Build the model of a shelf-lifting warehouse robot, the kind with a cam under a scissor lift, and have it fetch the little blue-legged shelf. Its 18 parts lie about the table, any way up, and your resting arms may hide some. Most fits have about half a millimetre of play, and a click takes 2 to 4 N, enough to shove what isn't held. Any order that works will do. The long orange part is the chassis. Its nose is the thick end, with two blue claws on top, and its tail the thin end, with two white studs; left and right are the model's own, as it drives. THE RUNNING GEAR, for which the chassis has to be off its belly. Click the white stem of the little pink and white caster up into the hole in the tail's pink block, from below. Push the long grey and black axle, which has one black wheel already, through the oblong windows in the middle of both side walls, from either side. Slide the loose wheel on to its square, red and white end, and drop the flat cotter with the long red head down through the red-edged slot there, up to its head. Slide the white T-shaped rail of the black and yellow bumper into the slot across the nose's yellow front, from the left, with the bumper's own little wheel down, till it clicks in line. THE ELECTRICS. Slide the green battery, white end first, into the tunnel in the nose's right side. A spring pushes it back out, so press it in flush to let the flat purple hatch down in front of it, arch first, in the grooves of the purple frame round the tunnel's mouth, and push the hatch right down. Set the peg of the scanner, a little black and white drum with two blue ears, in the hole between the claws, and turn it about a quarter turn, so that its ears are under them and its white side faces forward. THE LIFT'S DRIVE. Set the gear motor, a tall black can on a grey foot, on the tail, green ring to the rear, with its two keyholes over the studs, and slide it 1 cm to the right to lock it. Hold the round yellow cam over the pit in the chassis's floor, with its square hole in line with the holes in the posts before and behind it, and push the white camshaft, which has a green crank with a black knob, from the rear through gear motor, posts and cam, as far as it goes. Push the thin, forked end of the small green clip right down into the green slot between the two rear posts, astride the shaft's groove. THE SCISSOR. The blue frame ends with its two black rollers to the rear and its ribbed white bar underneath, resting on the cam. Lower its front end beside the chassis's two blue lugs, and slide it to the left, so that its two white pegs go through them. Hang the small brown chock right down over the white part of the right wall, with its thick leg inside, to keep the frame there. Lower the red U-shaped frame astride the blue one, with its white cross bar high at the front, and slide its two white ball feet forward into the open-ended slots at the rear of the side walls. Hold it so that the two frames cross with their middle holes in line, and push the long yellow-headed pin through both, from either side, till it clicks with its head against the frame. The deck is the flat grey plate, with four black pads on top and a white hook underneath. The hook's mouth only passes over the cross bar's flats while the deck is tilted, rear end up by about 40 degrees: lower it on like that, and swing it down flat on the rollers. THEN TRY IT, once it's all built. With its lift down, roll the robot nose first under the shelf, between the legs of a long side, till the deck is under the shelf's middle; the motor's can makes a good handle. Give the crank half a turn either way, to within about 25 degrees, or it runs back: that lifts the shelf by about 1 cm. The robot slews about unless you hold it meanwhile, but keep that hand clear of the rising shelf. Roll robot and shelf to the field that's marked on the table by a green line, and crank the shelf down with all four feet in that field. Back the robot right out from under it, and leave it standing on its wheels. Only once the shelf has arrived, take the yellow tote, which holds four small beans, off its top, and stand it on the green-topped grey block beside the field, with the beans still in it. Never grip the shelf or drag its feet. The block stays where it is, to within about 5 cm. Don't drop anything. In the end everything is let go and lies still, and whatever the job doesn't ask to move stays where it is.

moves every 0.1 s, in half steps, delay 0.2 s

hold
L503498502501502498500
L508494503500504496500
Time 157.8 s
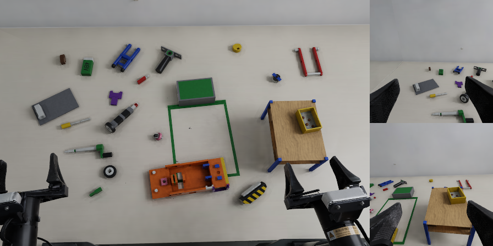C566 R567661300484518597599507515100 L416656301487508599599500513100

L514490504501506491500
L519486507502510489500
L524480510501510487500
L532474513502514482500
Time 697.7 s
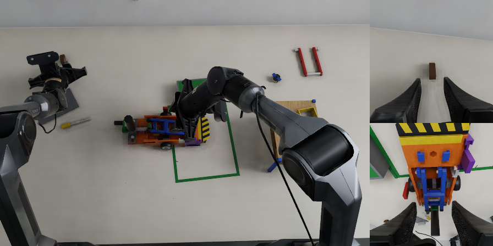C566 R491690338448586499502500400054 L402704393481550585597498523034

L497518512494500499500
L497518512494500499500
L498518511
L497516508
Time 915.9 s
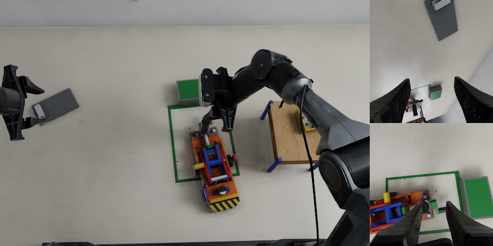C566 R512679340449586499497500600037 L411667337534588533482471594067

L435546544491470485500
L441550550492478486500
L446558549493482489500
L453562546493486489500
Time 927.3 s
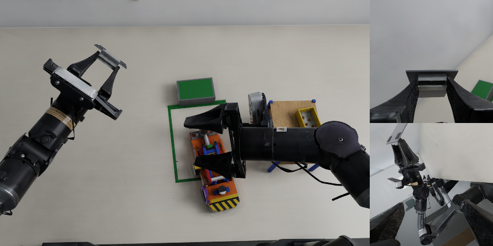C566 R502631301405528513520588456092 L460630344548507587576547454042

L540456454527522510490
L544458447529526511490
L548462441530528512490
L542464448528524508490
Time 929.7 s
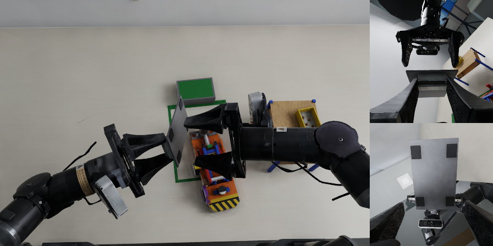C566 R502631301405528513520588457092 L491633299593497536521586453042

L502474485509506496490
L499474490509504496490
L499474494508502495490
L498474496506502494490
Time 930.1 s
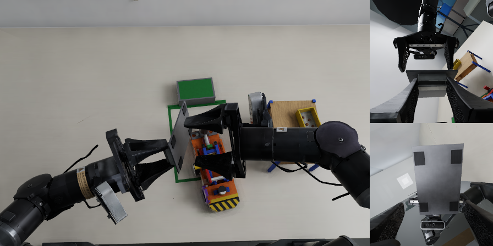C566 R502631301405528513520588457092 L492633296594497533519587454042

L498474496506502494490
L499474497506502494490
L498476499505502496490
L500480500
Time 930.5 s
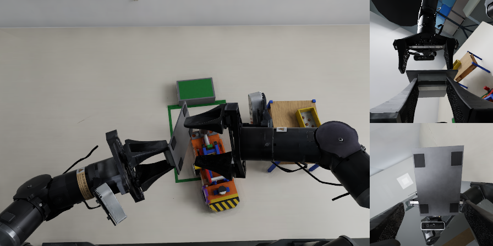C566 R502631301405528513520588457092 L492633295595496532519587454042

L499486502
L498492503
L498498503
L499498502
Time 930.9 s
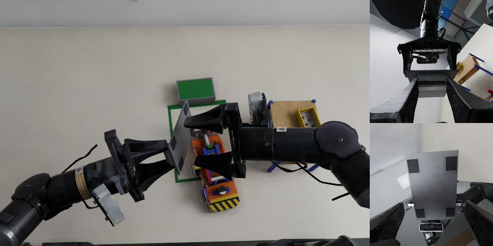C566 R502631301405528513520588457092 L492631295595494531519588456042

hold
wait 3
R488502504505500496500
R477504507509500494500
R479504508508500495500
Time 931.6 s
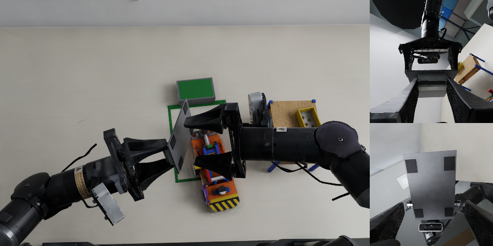C566 R502631301405528513520588457092 L492630295595494531520588456042

R479506511507500497500
R480508509
R480506509
R480504509
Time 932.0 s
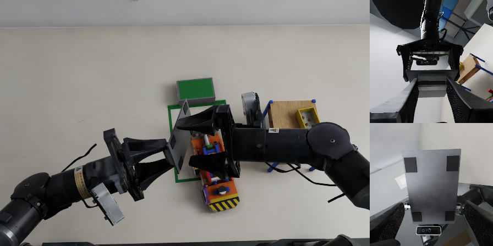C566 R499632301405529513522589460092 L492630295595494531520588456042

R485500509
R483500508
R482500510
R485500509
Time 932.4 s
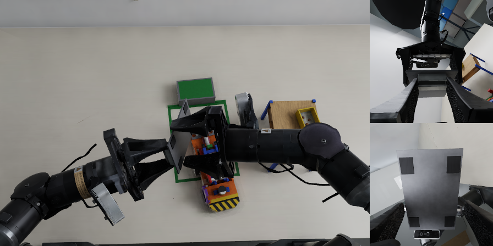C566 R497633301405530513522589460092 L492630295595494531520588456042

R492500509
R496498507
R496498507500500500460
R496498507500500500460
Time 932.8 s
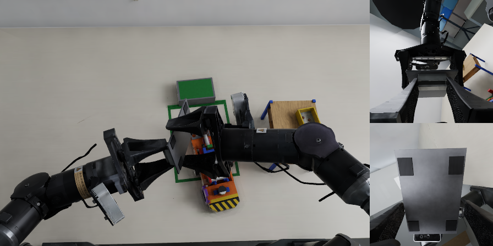C566 R495633301405530513522589461092 L492630295595494531520588456042

R496498507500500500460
R497502505498500499460
R498502503498500499460
R499502502498500499460
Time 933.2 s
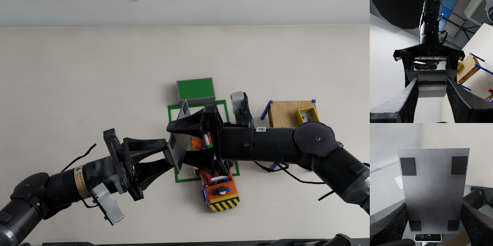C566 R495633302405529514522589461076 L491630295595494531519588456042

hold
hold
hold
hold
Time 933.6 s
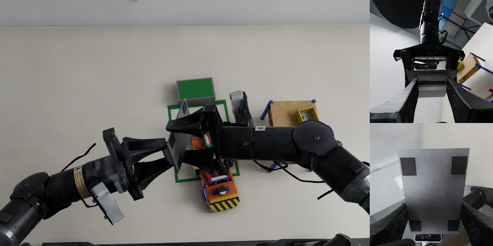C566 R494633302405529513522589461076 L491630295595494531520588456042

L502502497500500500516
L502502497500500500516
L498502496500500500514
L489502498
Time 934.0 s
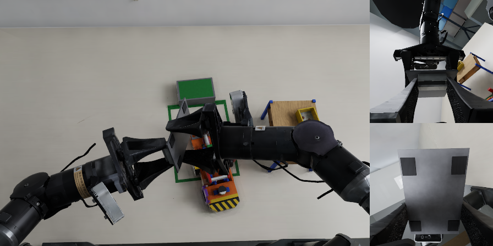C566 R494633302405530513522589460076 L491630295595494531520588456049

R501496498 L466506493
R501496498 L447510483
R506504499509498494490 L458516481
R510516499513496487490 L479514485
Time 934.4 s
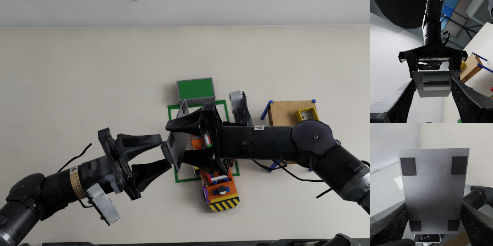C566 R494633302406530513522588459076 L489629295594493532521588457057

R514530500519496477490 L495514490
R521536501522496471490 L497512493
R524546503526496466490 L498512496
R526550504526496462490 L498514496
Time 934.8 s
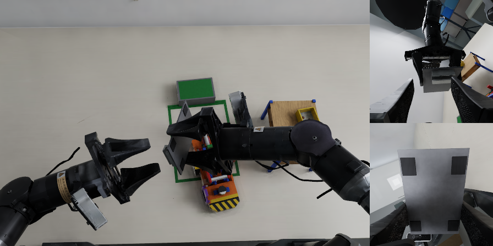C566 R496637302408537513531588465076 L485629293595493531521588458057

R529552506527496460490 L499512497
R531550510529496461490 L499506497
R532550513529496461490
R532550513529496461490
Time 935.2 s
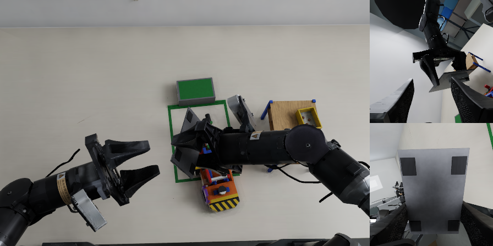C566 R500646302418555515551583479076 L485630293595494531520588456057

R532550513529496461490
R532552513529496461490
R532554513530496460490
R533556511530496460490
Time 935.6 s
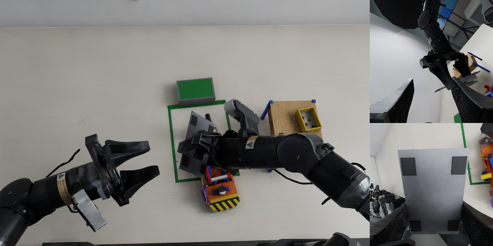C566 R504654303430569521569572494076 L485631293595494531520587456057

R532556513529496461490
R532556513529498461490
R529558513527496460490
R529560513527496460490
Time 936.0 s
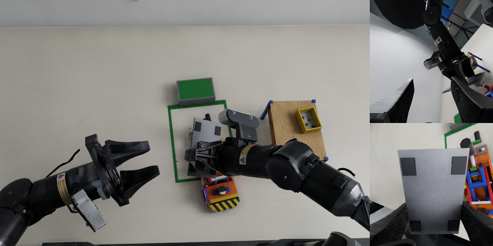C566 R509663304446579530584555507076 L485630293595494531520587456057

R530560512527496460490
R530558512527496460490
R530556512529496461490
R528552512527496465490
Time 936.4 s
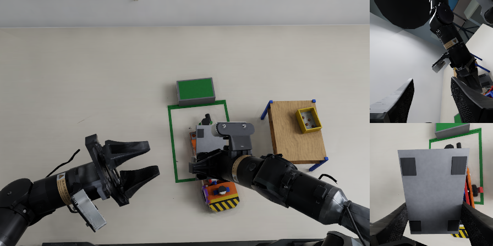C566 R514672305464584541593532517076 L485630293595494531520587456057

R523540509520498472490
R521534508516498477490
R520530505515498479490
R520530505514498481490
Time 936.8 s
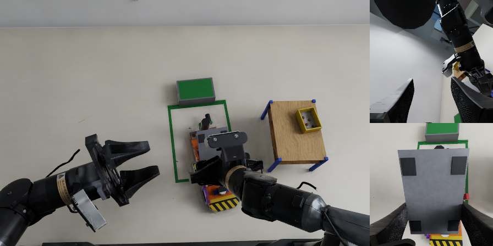C566 R517679307477583551597513523076 L485630293595494531520587456057

R520526505511500483490
R516522505507502488490
R512522503503502492490
R511524502
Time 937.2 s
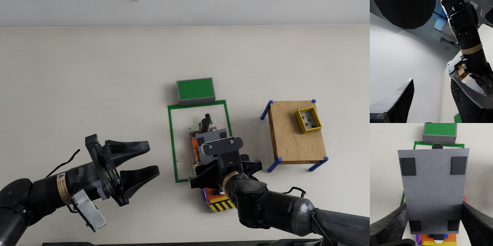C566 R518683307482581556597503526076 L485630293595494531520587456057

R511524502
R509518501
R507512500
R506508499
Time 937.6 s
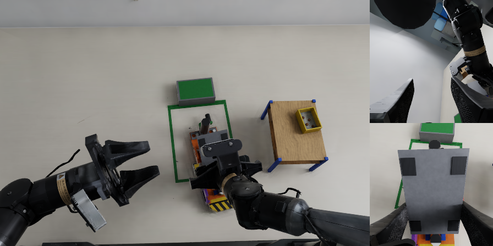C566 R519686308485581557597501525076 L485630293595494531520587456057

R507506500
R507508500
R507506500
R506506499
R503504499
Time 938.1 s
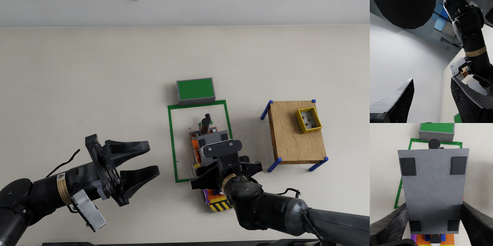C566 R519686308485581557597501525076 L485630293595494531520587456057

hold
hold
hold
hold
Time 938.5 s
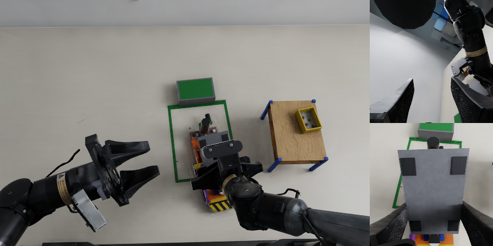C566 R520687307485581557597500525076 L485630293595494531520587456057

L502512504492500502500
L502524508483500504500
L502538513471500505500
L501552517463498507500
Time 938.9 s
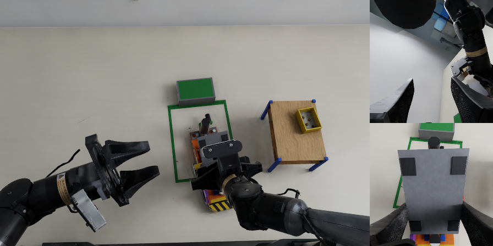C566 R519687307485581557597500525076 L485631293595494531520587455057

L502562520455496508500
L500570523450494509500
L498572522448494508500
L500572519447494510500
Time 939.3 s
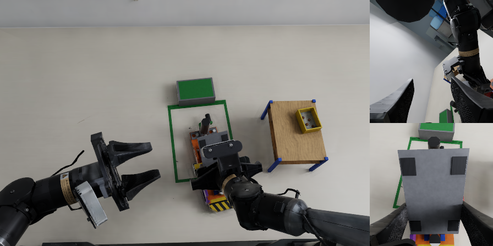C566 R519687307485581557597500525076 L485636294595502531518578440057

L500572514448494508500
L500570512448494508500
L502570508448496508493
L503568507448496508493
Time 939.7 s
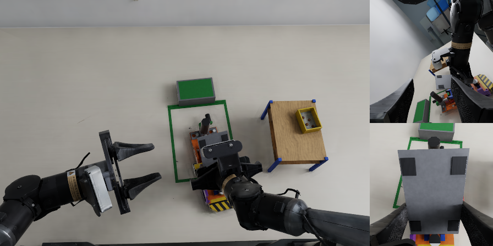C566 R519687307485581557597500525076 L485646296594513532518559422057

L507566504448496508491
L508564503448496508495
L512560500448498508492
L516556501449500506494
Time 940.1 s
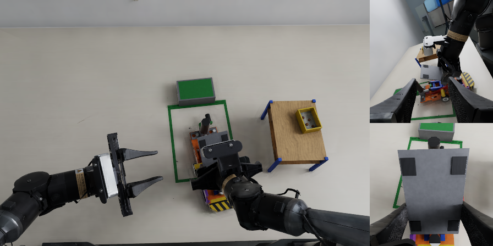C566 R519687307485581557597500525076 L485656297593524528519535408047

L521550501449500506491
L523548500452500506494
L524548499452500506490
L523548498453500508493
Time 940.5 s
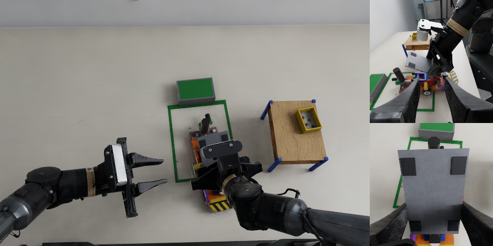C566 R519687307485581557597500525076 L488664296592533520519507402037

L524550496453500508490
L525552494453500511493
L524554491453500511495
L522554490455500512500
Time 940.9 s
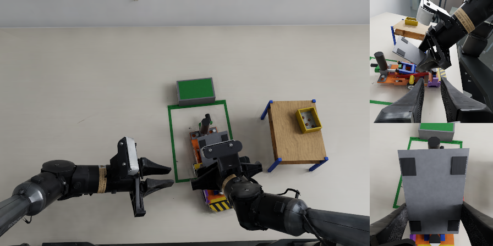C566 R519687307485581557597500525076 L491671294591540510519480404024

L522556488454498514500
L523556486456498515500
L521558485454498517500
L519558484456498518500
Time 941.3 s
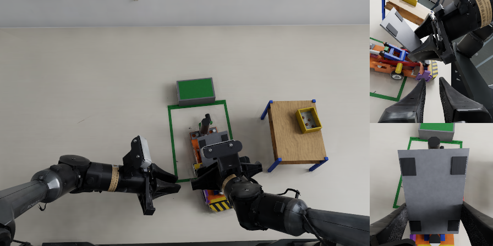C566 R519687307485581557597500525076 L495679292589546499522456413021

L519560481458498519500
L516556482461498518500
L511544486473498514500
L509538489478498512500
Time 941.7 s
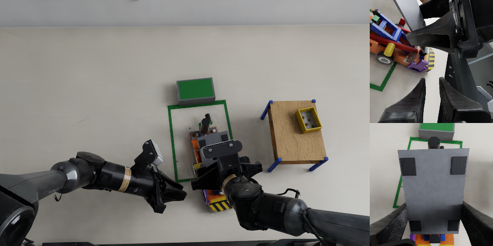C566 R519687307485581557597500525076 L498688288585551488528436428021

L508534491484500511500
L508532491484500511500
L507528493486500510500
L505522496493502507500
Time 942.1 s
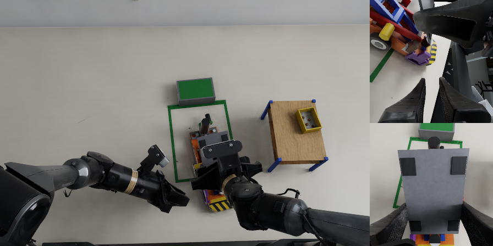C566 R519687307485581557597500525076 L499693286582554482534428439021

L504520498496502507500
L503522495495502509500
L504524493492502509500
L503524495493502507500
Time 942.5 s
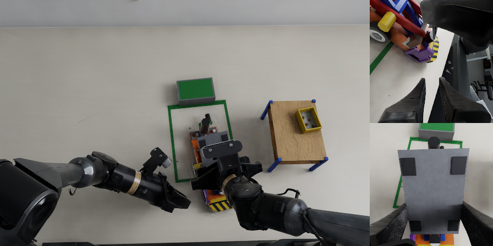C566 R519687307485581557597500525076 L500695285581555479536426444021

L504518498497502505500
L502512501
L502510501
L501508503
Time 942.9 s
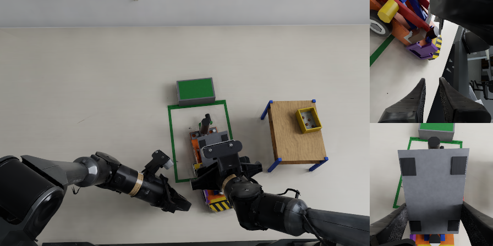C566 R519687307485581557597500525076 L500697284579556477539424448021

L501508503
L501508503
L502506501
hold
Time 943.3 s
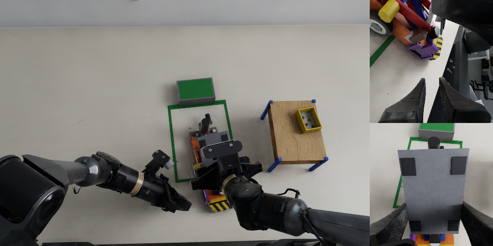C566 R519687307485581557597500525076 L500698284579557477539424448021

hold
hold
hold
R503504499
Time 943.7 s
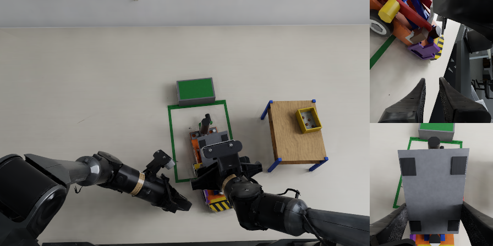C566 R519687307485581557597500525076 L500698284578557476539425447021

R504508498501504498490
R503508499
hold
hold
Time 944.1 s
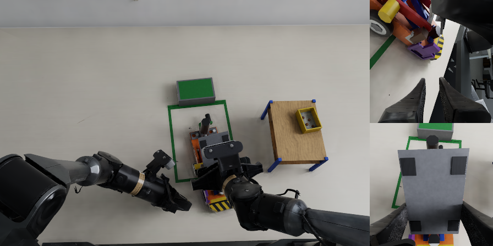C566 R520688307486581557597500524076 L500698284578557476539425447021

hold
hold
hold
R501502498
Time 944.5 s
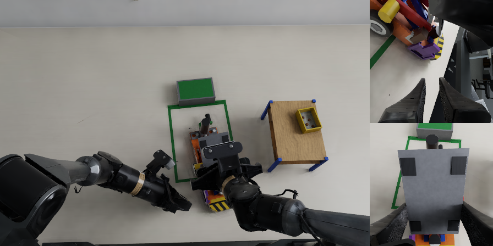C566 R520688307486581558597500523076 L500698284578557476539425447021

R502504497
R502504497
R501506498
R499504497
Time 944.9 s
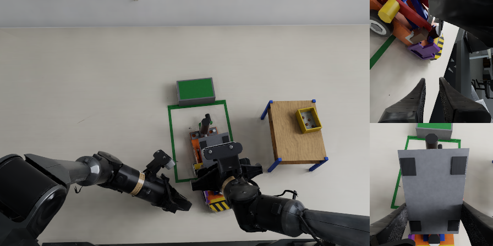C566 R520688307487580558597500523076 L500698284578557476539425447021

R499506497
R499506497
R499508497
R499506497
